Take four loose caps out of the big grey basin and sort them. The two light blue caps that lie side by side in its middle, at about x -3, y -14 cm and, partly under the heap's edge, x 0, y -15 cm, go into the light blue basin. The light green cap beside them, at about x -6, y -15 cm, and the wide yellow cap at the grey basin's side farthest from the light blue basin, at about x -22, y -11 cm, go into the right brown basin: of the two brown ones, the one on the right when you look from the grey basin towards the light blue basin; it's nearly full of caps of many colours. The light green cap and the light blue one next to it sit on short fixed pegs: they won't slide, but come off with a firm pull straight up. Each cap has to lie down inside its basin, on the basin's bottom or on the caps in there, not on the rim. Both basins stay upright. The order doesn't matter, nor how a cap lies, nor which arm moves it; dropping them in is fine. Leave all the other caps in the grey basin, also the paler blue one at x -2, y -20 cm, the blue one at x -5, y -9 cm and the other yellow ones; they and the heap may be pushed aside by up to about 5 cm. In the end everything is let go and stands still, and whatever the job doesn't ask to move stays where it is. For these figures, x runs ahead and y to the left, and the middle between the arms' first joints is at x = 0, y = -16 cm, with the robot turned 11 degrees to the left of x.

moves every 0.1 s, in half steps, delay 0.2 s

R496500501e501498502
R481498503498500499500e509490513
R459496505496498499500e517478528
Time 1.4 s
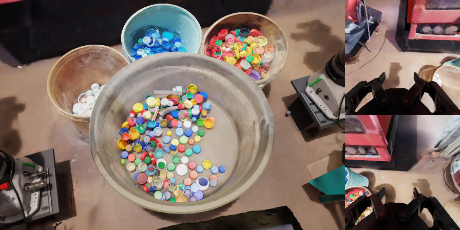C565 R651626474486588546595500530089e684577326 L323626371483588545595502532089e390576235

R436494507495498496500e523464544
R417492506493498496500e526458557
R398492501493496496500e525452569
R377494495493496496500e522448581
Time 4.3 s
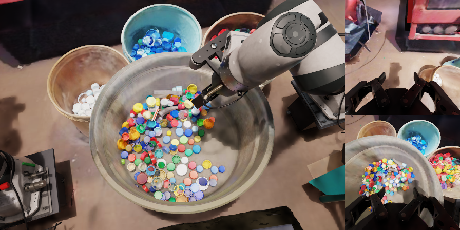C565 R529650340478594526576500565089e644551376 L323626371483588545595502532089e390576235

R457560484500500500460
R458554486499500502461
R461546485499500502470
R464548486500500500479
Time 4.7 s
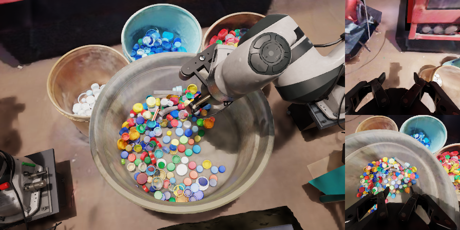C565 R523660338478594526576500565064e635554375 L323626371483588545595502532089e390576235

R462554486500500500489
R462554488
R466554487
R472558488
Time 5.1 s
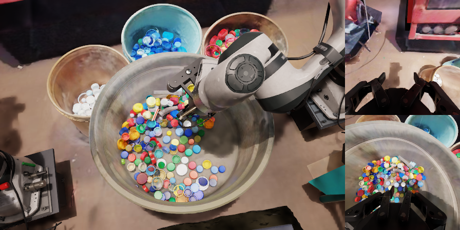C565 R515671335478594526576500565038e625559374 L323626371483588545595502532089e390576235

R477558492
R481556493
R487532494
R493524496
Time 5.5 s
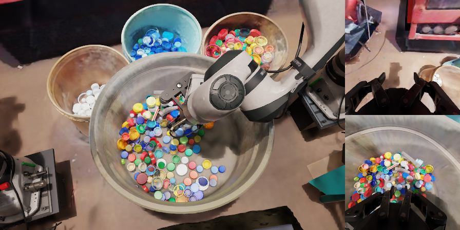C565 R510683334478594526576500565038e616565372 L323626371483588545595502532089e390576235

R499524498
R500532500
R498526499
R498516499
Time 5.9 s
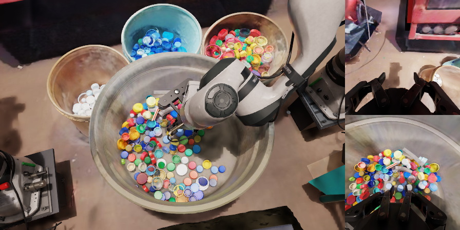C565 R509690333478594526576500565038e612568371 L323626371483588545595502532089e390576235

R499514498
R498516499
R498514499
R499514498
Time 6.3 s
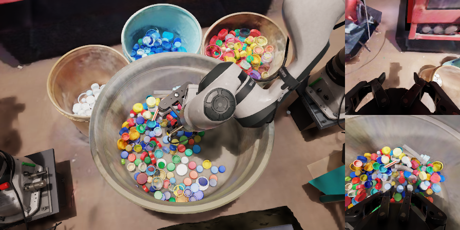C565 R509693333478594526576500565038e610570371 L323626371483588545595502532089e390576235

R499512498
R498506499
hold
hold
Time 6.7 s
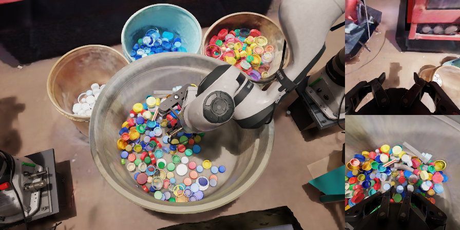C565 R509696333478594526576500565038e609571371 L323626371483588545595502532089e390576235

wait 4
R501516498
R499530498
R497536497
R494520498
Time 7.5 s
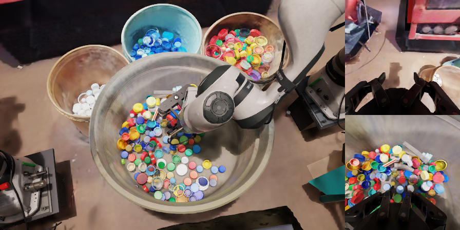C565 R509698333478594526576500565038e609571370 L323626371483588545595502532089e390576235

R496512499
R500514500
R500520500
R498516499
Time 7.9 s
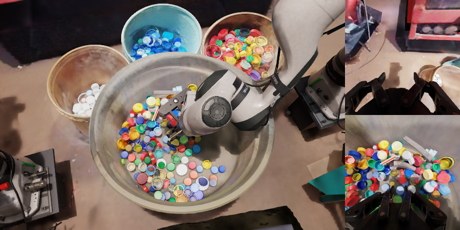C565 R509702333478594526576500565038e607574370 L323626371483588545595502532089e390576235

R498512499
R498512499
R498512499
R498510499
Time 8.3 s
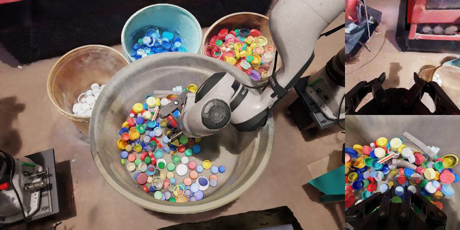C565 R509705333478594526576500565038e606575369 L323626371483588545595502532089e390576235

R500506500502500501475
R499506502500500500475
R499504502500500500478
R498504499500500500482
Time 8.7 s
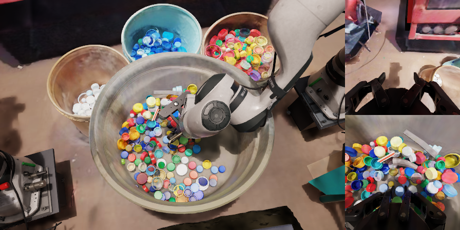C565 R509706333477594526576500565034e605576369 L323626371483588545595502532089e390576235

R498504499500500500482
R498504499500500500482
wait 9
R498498499
R498492499
R498476499
R500460500
R498422508
R498400514
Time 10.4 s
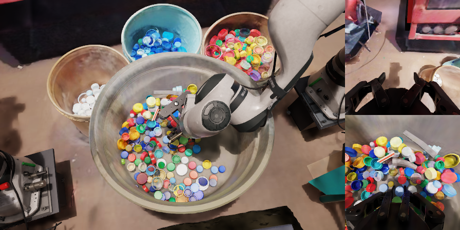C565 R509705333478594526576500565032e606575369 L323626371483588545595502532089e390576235

R505404535499498496490
R506414545499494496490
R502426561497486495490
R501428565498480493490
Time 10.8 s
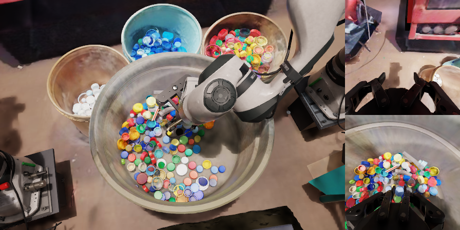C565 R507686337477594526575500566032e614567373 L323626371483588545595502532089e390576235

R502432567496480493490
R502432567498480493490
R504436569498478493490
R501438571498478493490
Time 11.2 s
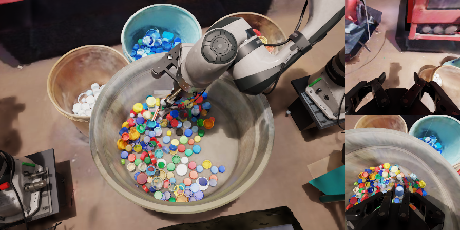C565 R506671352477595521566499575032e622560379 L323626371483588545595502532089e390576235

R500442575496478493490
R500446577496478493490
R502456569495482495490
R500466560497484495490
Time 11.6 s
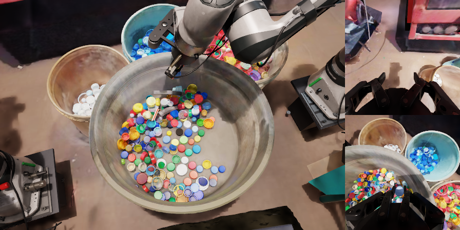C565 R505659368478596516553498585032e629556383 L323626371483588545595502532089e390576235

R501474548499486496490
R500476554497486495490
R500476560497484495490
R500480560497486495490
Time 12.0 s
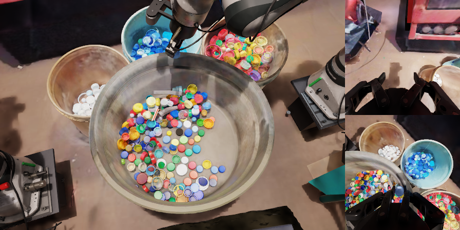C565 R504652381479597513543498590032e632554386 L323626371483588545595502532089e390576235

R499486556497486495490
R499490558497484495490
R498492560497486497490
R496498559497486497490
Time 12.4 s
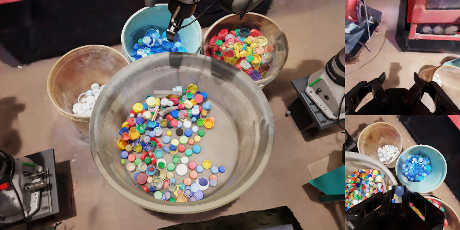C565 R503649395480598509533498594032e633554389 L323626371483588545595502532089e390576235

R497504555497484495490
R497506557497484495490
R497514557497484495490
R498522553497484495490
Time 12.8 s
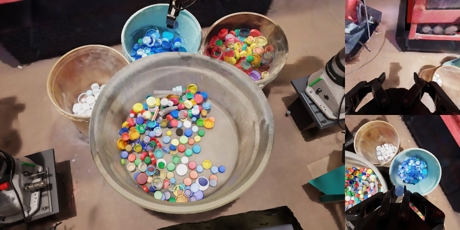C565 R502649409481598506523498597032e631556393 L323626371483588545595502532089e390576235

R496524551497486495490
R494536544497486497490
R497544534497484497490
R498550531497486497490
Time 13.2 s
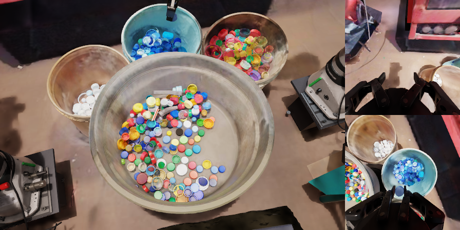C565 R501654421484599503513499599032e626559398 L323626371483588545595502532089e390576235

R497552526499488498490
R497556520499490498490
R498556516499492498490
R500550516
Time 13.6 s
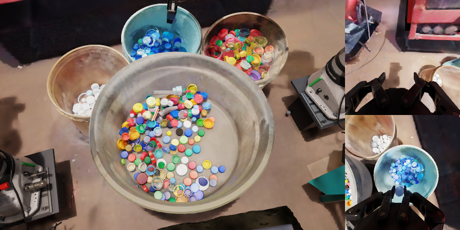C565 R501666428486599501504500600032e622562402 L323626371483588545595502532089e390576235

R499534510
R499528504
R501524504
R500520506
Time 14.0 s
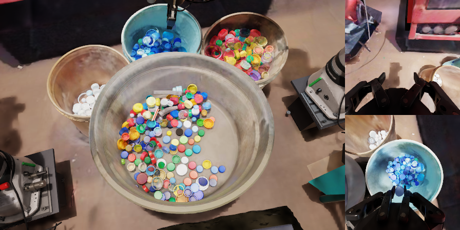C565 R500676431487599500501500600032e618566405 L323626371483588545595502532089e390576235

R501514504
R499512502
R500508500
R501508498500498500529
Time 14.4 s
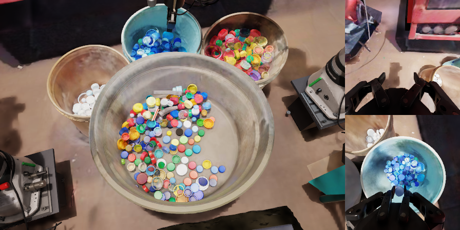C565 R500680433487599500501500600032e616567406 L323626371483588545595502532089e390576235

R501510498500498500529
R502512499500498500529
R501506498500500500527
R501498498500500500518
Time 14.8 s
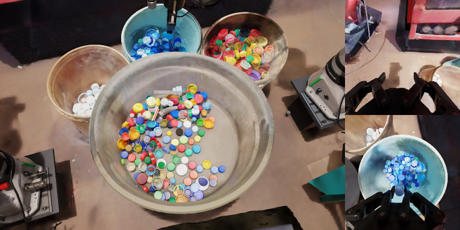C565 R500683433487599500501500600038e615568407 L323626371483588545595502532089e390576235

R501494496500500500509
R503496497
R503496497
R503498497
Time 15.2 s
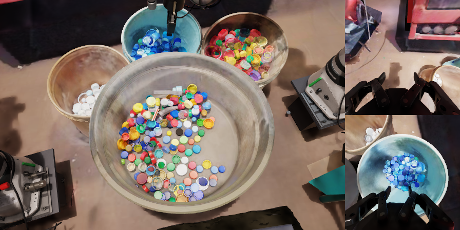C565 R500683433486599500501500600061e615568407 L323626371483588545595502532089e390576235

R501498496
hold
hold
hold
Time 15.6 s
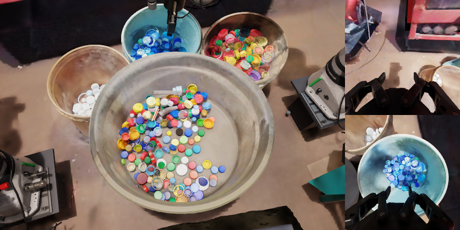C565 R500683433486599500501500600061e615568407 L323626371483588545595502532089e390576235

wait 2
R501458488499492502478
R502416476497484503478
R507390467497482503481
R509402467498482501490
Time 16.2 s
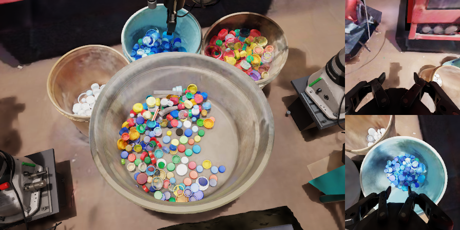C565 R500678431485599500497500600053e617567406 L323626371483588545595502532089e390576235

R506420456498482501500
R505420445498482501500
R507438438497484503500
R507462438498486501500
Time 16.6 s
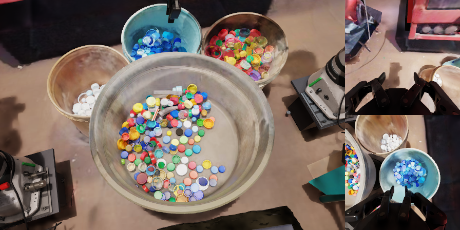C565 R501658423484599497483501599039e625560401 L323626371483588545595502532089e390576235

R506480441498488501500
R506484439499488502500
R510488434499488504500
R508496432498488501500
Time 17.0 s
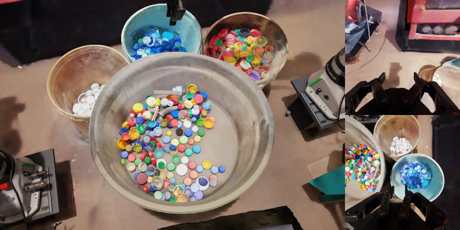C565 R502649410483598494474501596039e629557397 L323626371483588545595502532089e390576235

R506502433497488503500
R505504435498488501500
R508508434499488504500
R506510433499488504500
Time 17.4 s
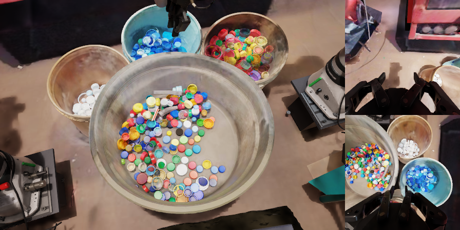C565 R504648396483598492465502594039e632555393 L323626371483588545595502532089e390576235

R505516435499488504500
R505516437498488501500
R505518437498488501500
R505522437497488503500
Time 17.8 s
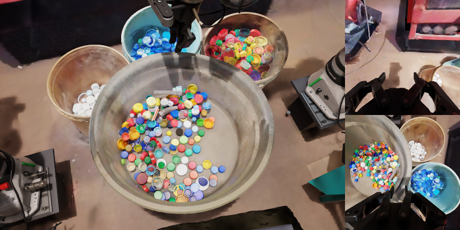C565 R506651381482598490457502590039e634554390 L323626371483588545595502532089e390576235

R503526437499488504500
R503530437499488504500
R502530440499488502500
R503532443499488502500
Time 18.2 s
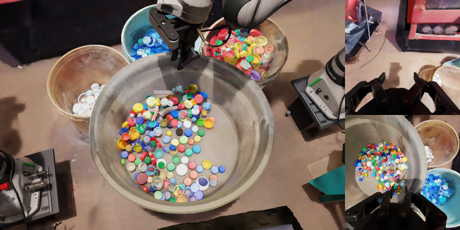C565 R507655368482597487449502586039e633554388 L323626371483588545595502532089e390576235

R503532443499488502500
R503534443499488504500
R503536445497488503500
R503538445497488503500
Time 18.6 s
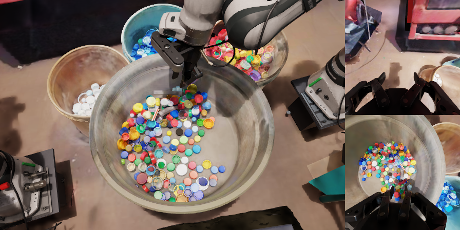C565 R509662355482597485441501581039e630555387 L323626371483588545595502532089e390576235

R501538444499488502500
R501538442499488502500
R501540444499490502500
R500540448499488504500
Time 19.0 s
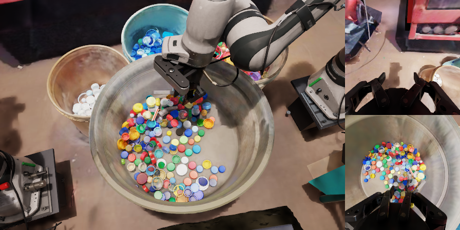C565 R510670343482597483434501575039e626558386 L323626371483588545595502532089e390576235

R502540447499488504500
R502546449499490502500
R502548455499490502500
R498548460499492502500
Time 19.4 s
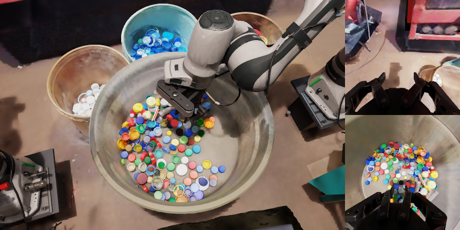C565 R511678331482596480428501569039e620561385 L323626371483588545595502532089e390576235

R496528476
R495524488
R496526493
R498536491
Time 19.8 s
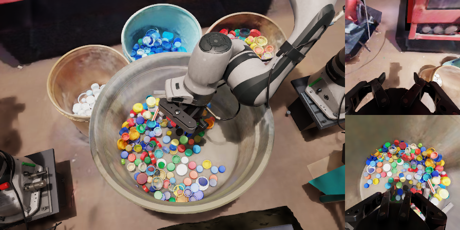C565 R512686325483596479425501566039e615565384 L323626371483588545595502532089e390576235

R496528493
R497518495
R497514495
R497516495
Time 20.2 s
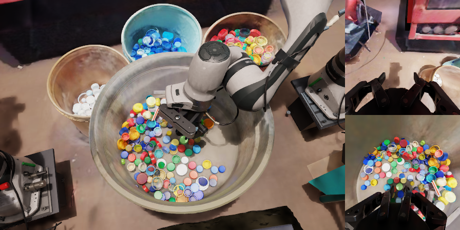C565 R512692323483596479425501566039e612567383 L323626371483588545595502532089e390576235

R495516496
R495514496
R495512495
R497508497
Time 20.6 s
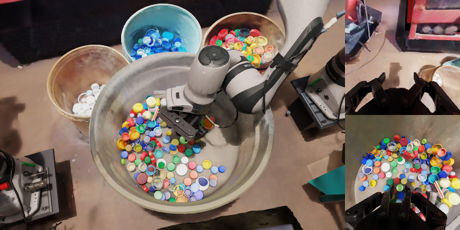C565 R512695322483596479425501566039e611568383 L323626371483588545595502532089e390576235

R496504499
hold
hold
hold
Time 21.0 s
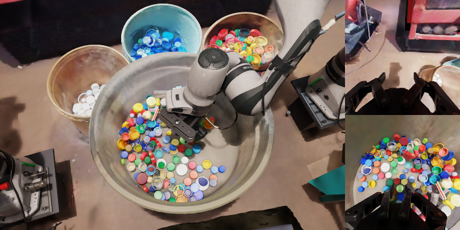C565 R512696322483596479425500566039e609569382 L323626371483588545595502532089e390576235

R499518498
R499532498
R499536498
R498520499
R500512500
R501514498
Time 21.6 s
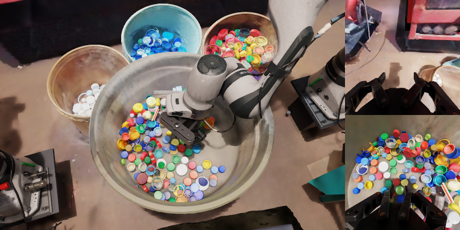C565 R512701321483596479425501566039e607572382 L323626371483588545595502532089e390576235

R498518499
R498516501
R498510501
R500510500
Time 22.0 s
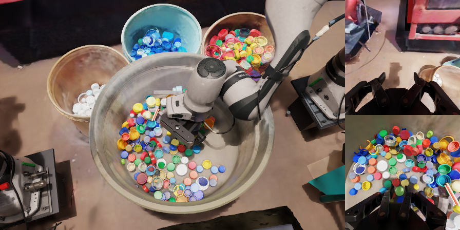C565 R512705321483596479425500566039e605573382 L323626371483588545595502532089e390576235

R501510498
R498508499
R498504501499498502475
R498502501499498502475
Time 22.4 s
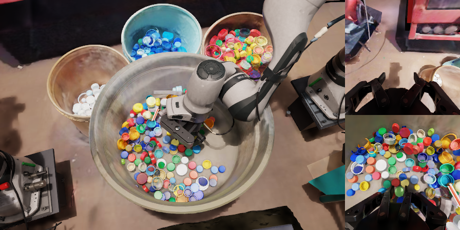C565 R512707321483596479425500566039e604574381 L323626371483588545595502532089e390576235

R502502501500500500478
R499502504500500500483
R499502504500500500483
R499502504500500500483
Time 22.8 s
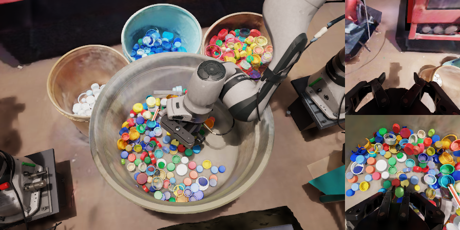C565 R512706321482596479424500565031e605574382 L323626371483588545595502532089e390576235

R499502504
R499502504
R499502504
R499502504
R499502504
R499502504
R499502504
R499502504
R499502504
R499496504
R499490504
R499476504
R499460504
R506420510
R512396516
R533400530
R543412541499498498490
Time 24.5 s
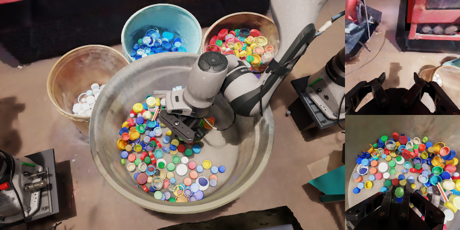C565 R511696323481596479424499565031e610569383 L323626371483588545595502532089e390576235

R551426555501494496490
R555426558503490497490
R558430559503490497490
R560434560501492498490
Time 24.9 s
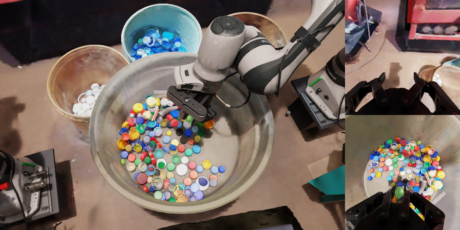C565 R519678333483597480423499563031e626558385 L323626371483588545595502532089e390576235

R560438562501492498490
R560438562501492496490
R556450555501492496490
R547460548501494498490
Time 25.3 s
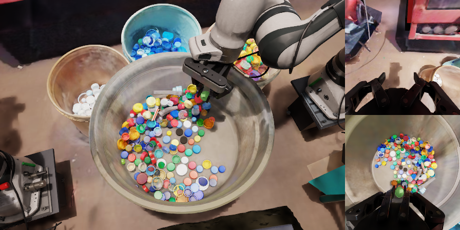C565 R530665347485597481419499559031e645551379 L323626371483588545595502532089e390576235

R540470542502494499490
R542470545502494499490
R544470545501494498490
R546472546501494498490
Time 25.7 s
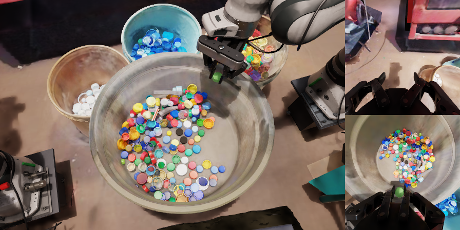C565 R539656358487598482416499555031e659549373 L323626371483588545595502532089e390576235

R546476546501494498490
R546478546501494498490
R547482548501494498490
R547486548500494500490
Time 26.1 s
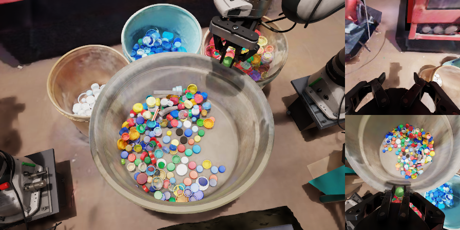C565 R547651369489598483414500551031e669550370 L323626371483588545595502532089e390576235

R547490548502494501490
R546492550502494499490
R546496550502494499490
R546500552501494498490
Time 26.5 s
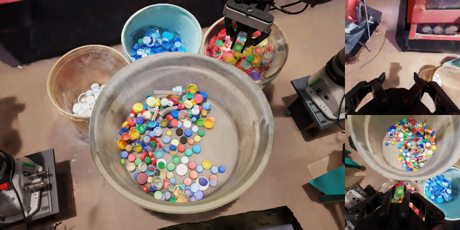C565 R556648380490598484412499548031e676551368 L323626371483588545595502532089e390576235

R548506552501494498490
R545512549502494499490
R543518549502494499490
R543524547502494499490
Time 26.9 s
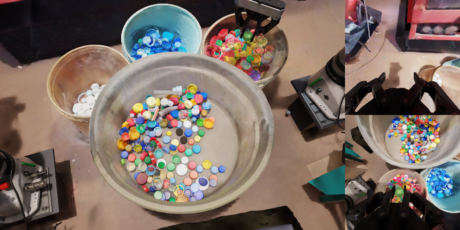C565 R565649392492598485410500544031e681552367 L323626371483588545595502532089e390576235

R538534544502494499490
R533546538502494499490
R528552533502494501490
R522558527
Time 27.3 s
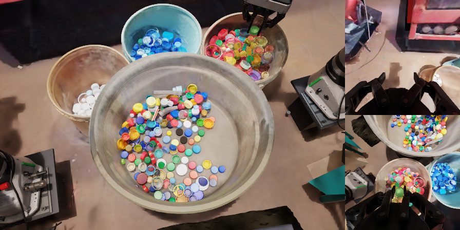C565 R573655402494599486409500540031e683552367 L323626371483588545595502532089e390576235

R517562521500496500490
R514564516
R506536510
R507528506
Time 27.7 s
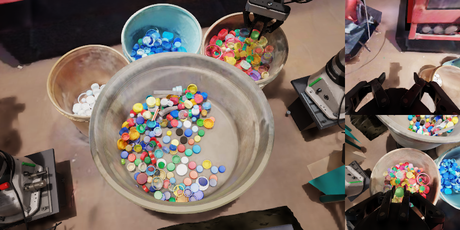C565 R578667408495599486407500538031e681551370 L323626371483588545595502532089e390576235

R507530504
R509540506
R503532505
R502520501
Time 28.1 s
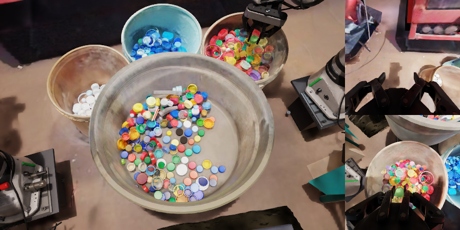C565 R579675410495599487407500537031e677550372 L323626371483588545595502532089e390576235

R502516499
R502516501
R500514500
R501514498500498500529
